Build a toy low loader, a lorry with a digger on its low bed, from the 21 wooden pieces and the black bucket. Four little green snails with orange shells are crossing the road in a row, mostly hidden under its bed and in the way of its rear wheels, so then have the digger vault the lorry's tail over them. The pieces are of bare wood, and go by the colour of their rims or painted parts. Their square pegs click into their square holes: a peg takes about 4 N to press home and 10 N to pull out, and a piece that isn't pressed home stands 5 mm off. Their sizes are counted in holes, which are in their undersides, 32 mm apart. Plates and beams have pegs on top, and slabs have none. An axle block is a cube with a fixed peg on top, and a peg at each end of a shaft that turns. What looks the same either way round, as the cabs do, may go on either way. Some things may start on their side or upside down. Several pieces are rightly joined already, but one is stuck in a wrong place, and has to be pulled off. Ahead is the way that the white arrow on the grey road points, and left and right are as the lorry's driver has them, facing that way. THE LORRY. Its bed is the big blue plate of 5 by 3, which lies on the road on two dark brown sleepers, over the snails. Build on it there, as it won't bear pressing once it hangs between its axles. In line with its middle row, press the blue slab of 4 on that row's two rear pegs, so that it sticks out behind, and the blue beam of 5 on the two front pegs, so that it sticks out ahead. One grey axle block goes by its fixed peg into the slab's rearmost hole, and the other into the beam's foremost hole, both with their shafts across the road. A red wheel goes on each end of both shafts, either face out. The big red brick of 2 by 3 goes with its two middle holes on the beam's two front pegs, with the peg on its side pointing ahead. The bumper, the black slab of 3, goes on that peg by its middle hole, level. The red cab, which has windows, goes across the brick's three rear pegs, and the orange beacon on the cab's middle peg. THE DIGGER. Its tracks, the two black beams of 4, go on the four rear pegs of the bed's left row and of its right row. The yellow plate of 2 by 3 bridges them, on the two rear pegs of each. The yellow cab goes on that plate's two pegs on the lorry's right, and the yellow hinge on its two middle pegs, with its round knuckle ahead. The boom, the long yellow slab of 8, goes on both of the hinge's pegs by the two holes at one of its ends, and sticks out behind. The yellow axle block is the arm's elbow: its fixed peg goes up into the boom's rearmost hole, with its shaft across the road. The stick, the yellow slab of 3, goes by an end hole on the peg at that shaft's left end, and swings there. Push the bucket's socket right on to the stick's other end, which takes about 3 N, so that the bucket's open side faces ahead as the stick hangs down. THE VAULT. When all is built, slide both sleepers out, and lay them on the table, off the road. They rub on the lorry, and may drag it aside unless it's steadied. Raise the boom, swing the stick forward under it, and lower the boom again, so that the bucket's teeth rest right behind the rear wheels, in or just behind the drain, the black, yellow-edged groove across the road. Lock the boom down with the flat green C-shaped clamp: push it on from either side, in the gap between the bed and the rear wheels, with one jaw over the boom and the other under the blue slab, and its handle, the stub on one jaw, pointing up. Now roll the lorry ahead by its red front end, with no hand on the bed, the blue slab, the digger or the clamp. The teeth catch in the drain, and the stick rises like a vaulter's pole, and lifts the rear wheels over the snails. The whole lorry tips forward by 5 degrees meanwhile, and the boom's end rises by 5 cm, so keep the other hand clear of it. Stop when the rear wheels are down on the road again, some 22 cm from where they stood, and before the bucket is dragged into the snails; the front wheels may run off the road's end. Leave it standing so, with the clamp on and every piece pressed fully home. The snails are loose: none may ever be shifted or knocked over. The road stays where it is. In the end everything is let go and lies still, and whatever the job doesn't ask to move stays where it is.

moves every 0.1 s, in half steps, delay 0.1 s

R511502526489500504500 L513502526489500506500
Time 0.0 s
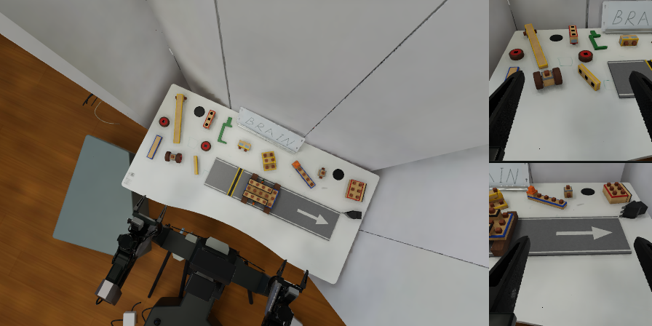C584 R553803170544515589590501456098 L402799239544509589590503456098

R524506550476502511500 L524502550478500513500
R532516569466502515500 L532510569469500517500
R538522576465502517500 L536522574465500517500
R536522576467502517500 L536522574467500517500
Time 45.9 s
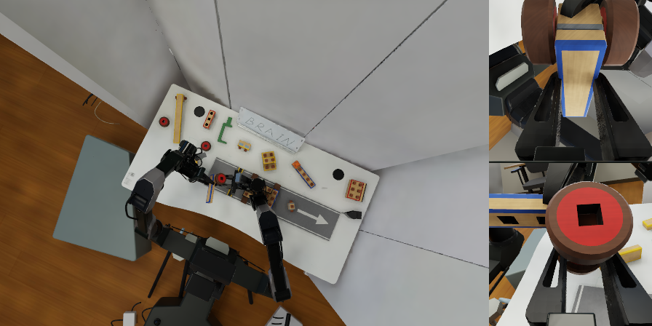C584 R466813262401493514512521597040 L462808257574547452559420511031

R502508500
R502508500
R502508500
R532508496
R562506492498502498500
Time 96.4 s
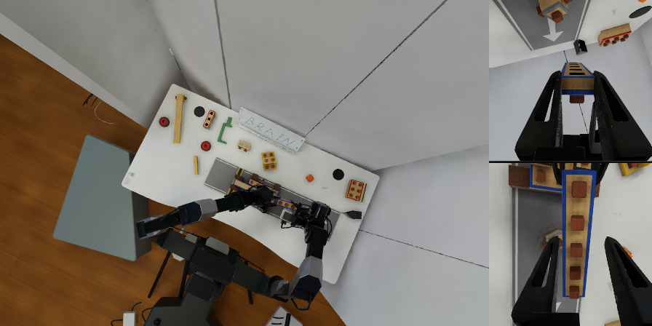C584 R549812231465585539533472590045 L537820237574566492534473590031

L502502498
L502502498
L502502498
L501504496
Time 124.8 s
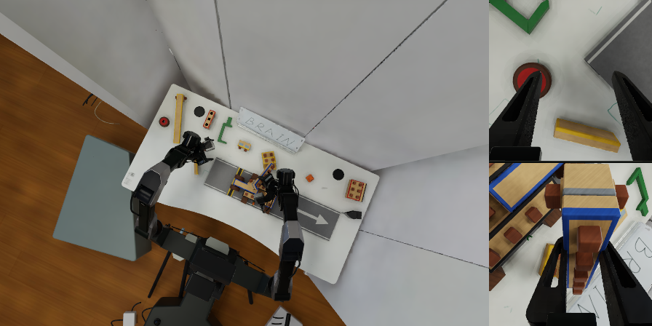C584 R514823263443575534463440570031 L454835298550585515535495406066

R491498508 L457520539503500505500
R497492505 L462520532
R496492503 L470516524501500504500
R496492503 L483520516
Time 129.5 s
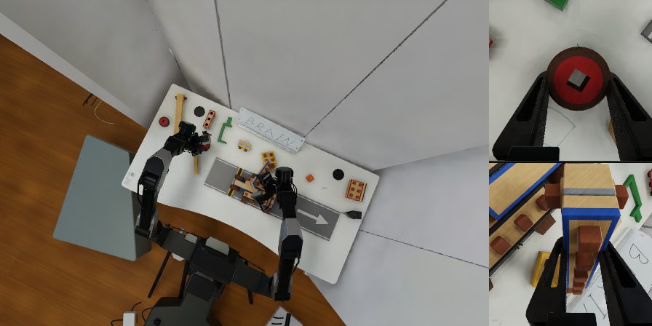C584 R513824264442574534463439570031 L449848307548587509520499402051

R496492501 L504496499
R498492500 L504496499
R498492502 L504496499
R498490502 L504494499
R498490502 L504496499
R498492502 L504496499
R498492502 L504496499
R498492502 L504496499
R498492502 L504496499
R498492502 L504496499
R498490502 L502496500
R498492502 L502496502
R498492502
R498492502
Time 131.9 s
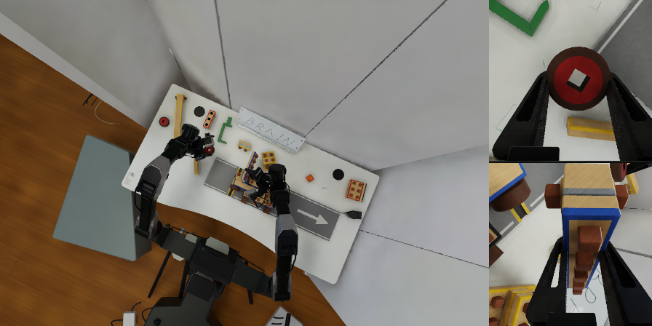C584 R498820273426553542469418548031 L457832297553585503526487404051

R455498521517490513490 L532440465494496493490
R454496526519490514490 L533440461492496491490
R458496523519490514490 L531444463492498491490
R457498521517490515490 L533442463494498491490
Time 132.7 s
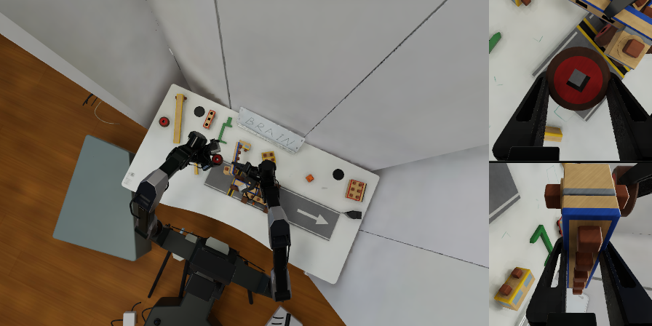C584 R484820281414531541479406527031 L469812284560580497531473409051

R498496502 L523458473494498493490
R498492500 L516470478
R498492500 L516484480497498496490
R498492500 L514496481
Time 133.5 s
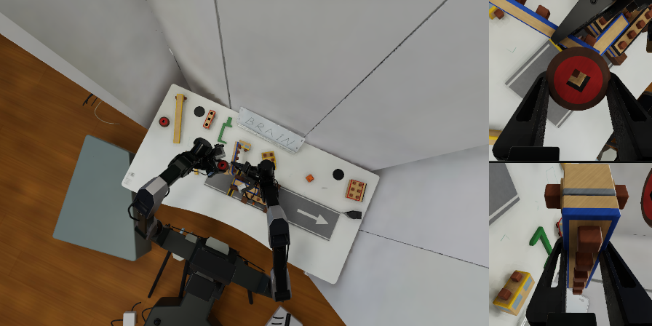C584 R484820281414531542479406527031 L475806276563577495533468411051

R498494500 L505512497
R498494500 L506516499
R498494500 L504516497
R498494500 L502512498
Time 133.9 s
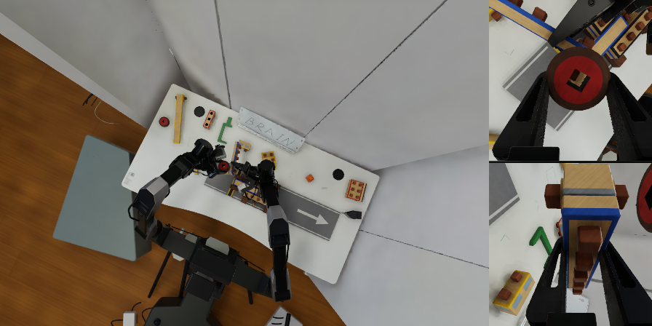C584 R484820281414531542479406527031 L476807276564577495532468411051

R498494500 L500508498
R498494500 L500504500
R498494500 L500504500
R500496500 L500504500
L500504500
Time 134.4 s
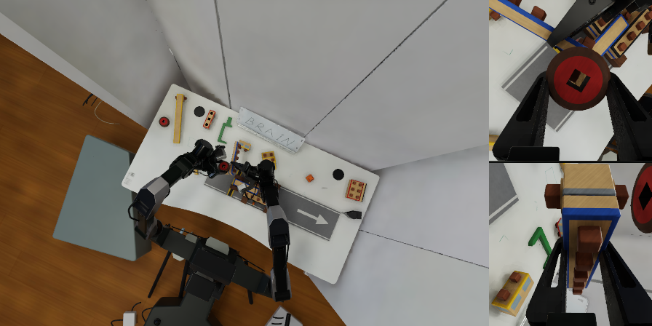C584 R483819281414530541480406526031 L476808276564577495532468411051

L500504500
L500504500
L500504500
hold
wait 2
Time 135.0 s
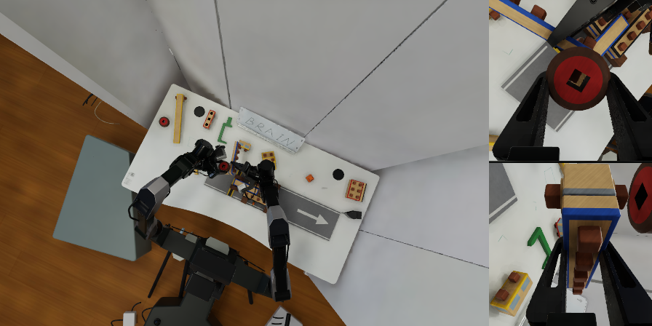C584 R483819281414530542480406526031 L476808276564577495532468411051

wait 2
L495502503500498502490
L489502506
L489502506
L496504503
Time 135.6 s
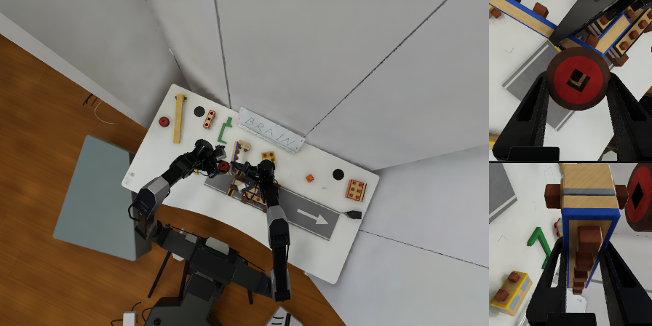C584 R483819281414530542480406526031 L475809276563577496533468411051

L504506499
L507508496
L505506497
L502502498
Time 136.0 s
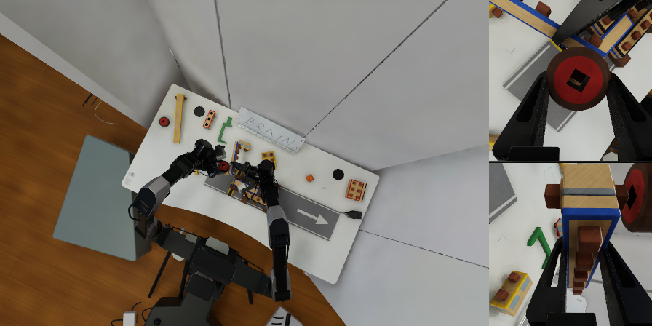C584 R483819281414530542480406526031 L476810276563577496533468411051

hold
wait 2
L500498500496500499490
L500496500
hold
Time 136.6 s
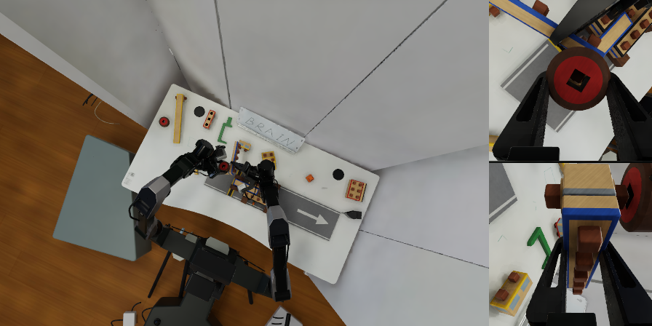C584 R483819281414530542480406526031 L476810276563577494533467412051

L498498502
hold
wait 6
L496494501
L490488502502500500490
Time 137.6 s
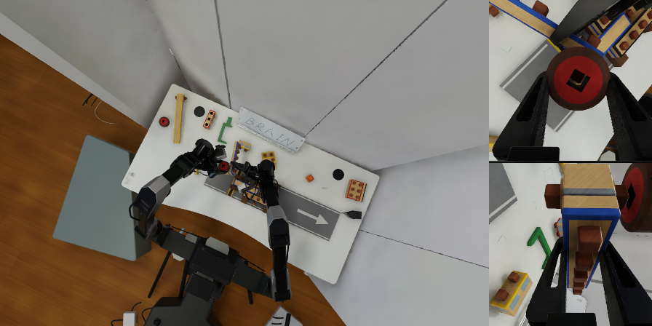C584 R483819281414530542480406526031 L476810276563577494533466412051

L498494502
L508504500
L509506496
L505506495
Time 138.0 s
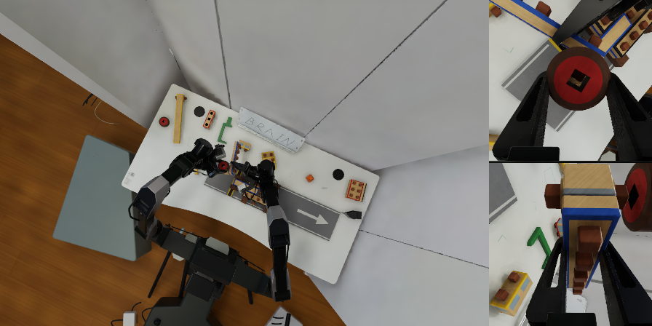C584 R483819281414530542480406526031 L476810276564577495533467412051

L503506495
L504504497
L504506497
L504506497
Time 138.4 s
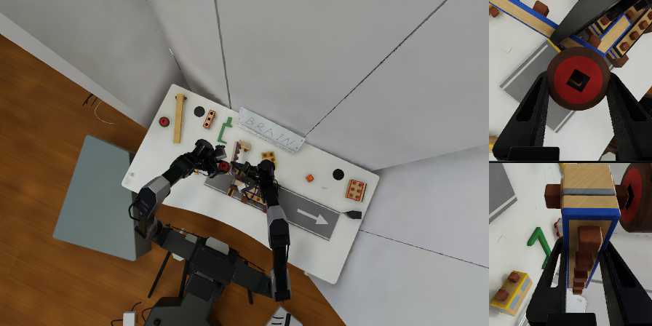C584 R483819281414530542480406526031 L476810276564577495533467412051

L503510495
L505514495
R496476503507498503490 L500526488497500505490
R495456505513498503490 L494536483494500509490
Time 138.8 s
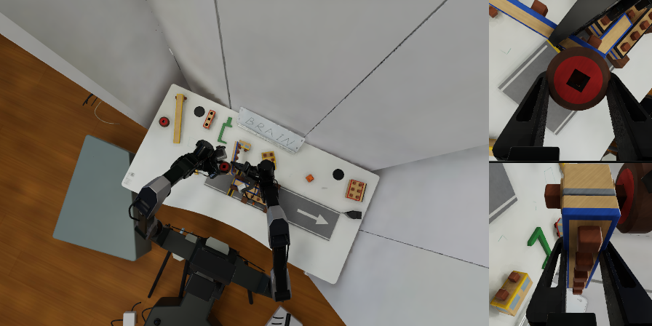C584 R483819281414530541480406526031 L477812275564577495533466412051

R497456505513498503490 L493532485494500509490
R493442506517498505490 L490536482490502512490
R493432507520498506490 L487540478488502513490
R493424507522496506490 L485544477487502515490
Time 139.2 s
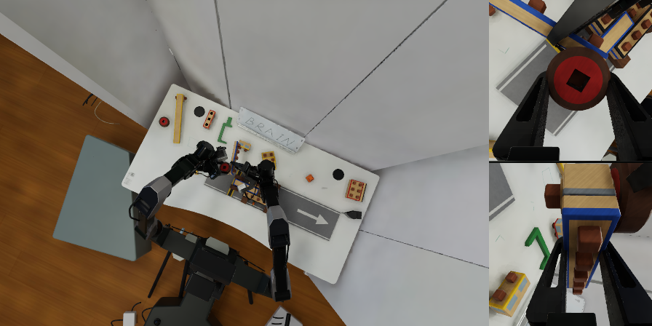C584 R483819281414529542480405525031 L477813275564577495533467412051

R493424507522496506490 L485544477487502515490
R493424507522496506490 L485544477487502515490
R493424507522498506490 L485544477487502515490
R496434509519498504490 L488540480488500513490
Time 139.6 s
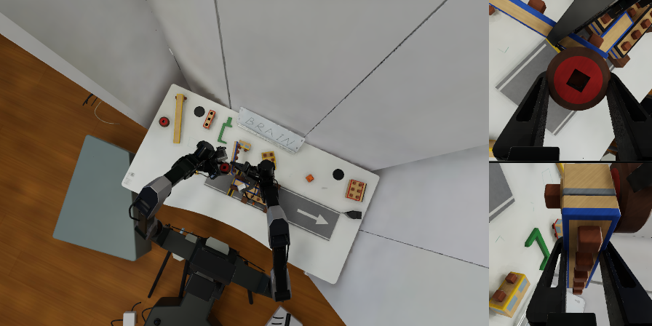C584 R483819281414529541480405525031 L477813275563577495533467412051

R498440509517498505490 L488536482490500510490
R498446509515500503490 L489534484492502510490
R500450508515500503490 L489530486492500510490
R500454508515500503490 L491526487491500508490
R502460508513500502490 L492522489493500507490
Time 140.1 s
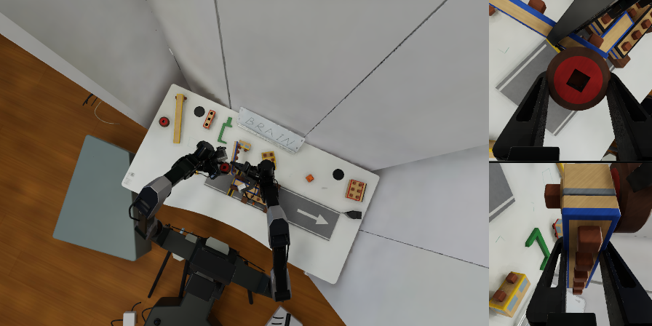C584 R483819281414529541480405525031 L477813275564577495533467412051

R502462508511500502490 L492522489493500507490
R502460508511500502490 L492522489493500507490
R502460508513500502490 L492522489493500507490
R502460508513500502490 L492524489493500507490
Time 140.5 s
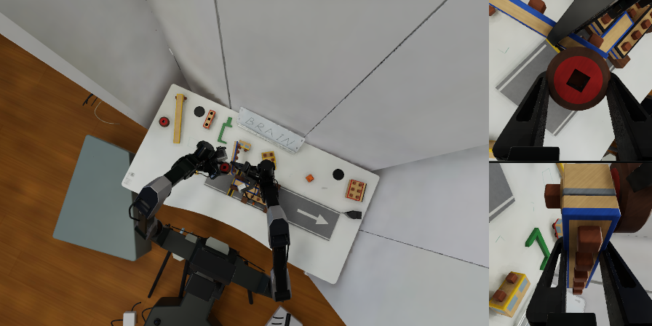C584 R483819281414529541480405525031 L477813275564577495533467412051

R500460508513500502490 L492522489493500507490
R500460508513500502490 L492522489493500507490
R500460508513500502490 L492522489493500507490
R502460508511500502490 L492522489493500507490
R502460508511500502490 L492522489493500507490
R500460508513500502490 L492522489493500507490
R500460508513500502490 L492522489493500507490
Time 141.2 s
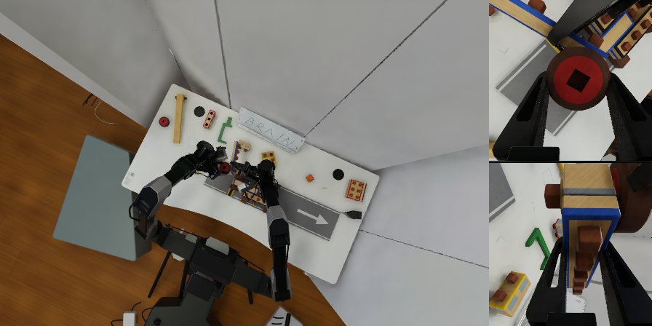C584 R483819281414529541480405525031 L477813275564577495533466412051

R500460508513500502490 L492522489493500507490
R500484502506500501490 L495508495496500503490
R502508498498500500490 L500492502502498498490
R502506498 L500494500502498498514
L500494500502500498510
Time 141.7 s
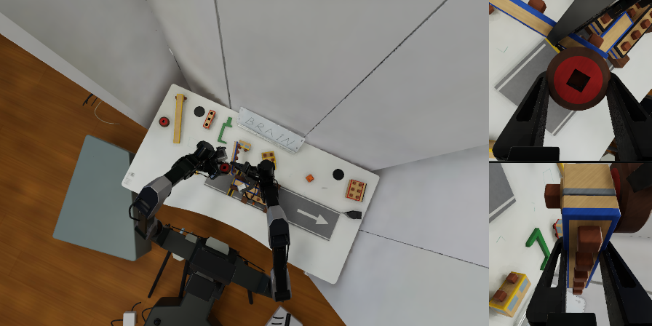C584 R483819281414530541480405526031 L477813275564577494534466412052

L500494502502500500508
L503492504
L503492504
L503490504
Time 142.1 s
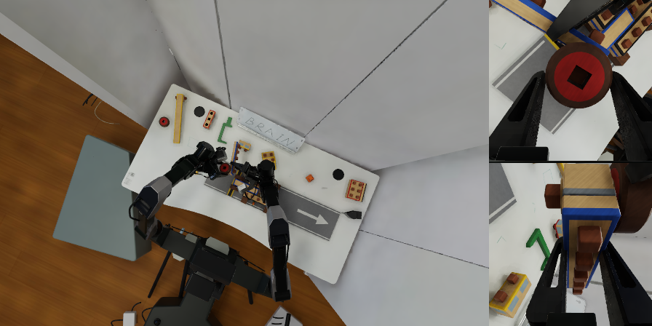C584 R483819281414529541480405525031 L476814274563578494534465413060

R497490505496508511490 L485468507
R495482507492516522490 L465446509
R496488503495512515490 L472446512505500495500
R496496501497510513490 L465464528507492496500
R495494505493512518490 L450484537508488500500
